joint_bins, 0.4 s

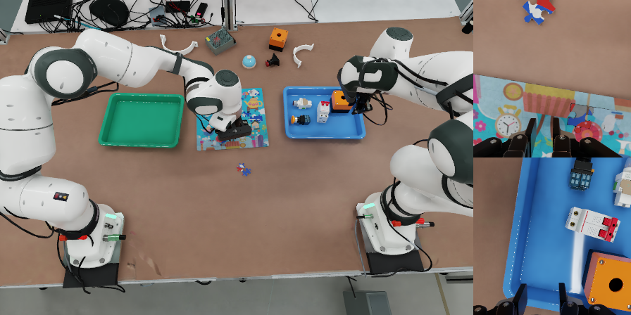R joints -36 -24 52 -157 30 137 -107, 370 -449 152, 0 0 -100, 99 14 0, 36. L joints -11 46 -48 -111 46 135 84, 332 19 35, -3 -1 -100, -19 98 0, 21. Camera -233 9 1076, 41 0 -91, -4 -100 -1

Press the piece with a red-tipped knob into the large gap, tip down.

128 128 128 128 128 128 128 103 99 125 132 124 126 133 63 140
